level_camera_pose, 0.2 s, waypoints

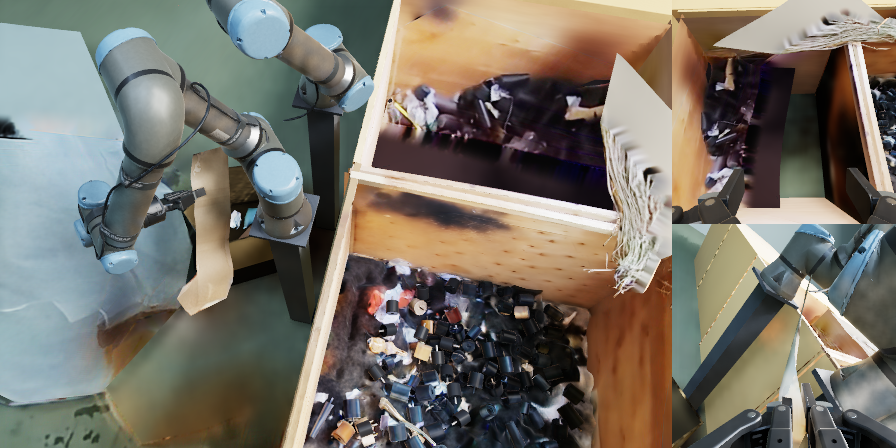R -375 1250 718, 79 26 55, 57 -63 -52, 12. L 342 882 1094, 47 88 -11, -23 0 -97, 87. Camera 2229, 0 90 44, 100 0 0
R406813430579526555557437448012 L585720524547588489477500403087

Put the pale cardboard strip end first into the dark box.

R410821439583517553554453430000
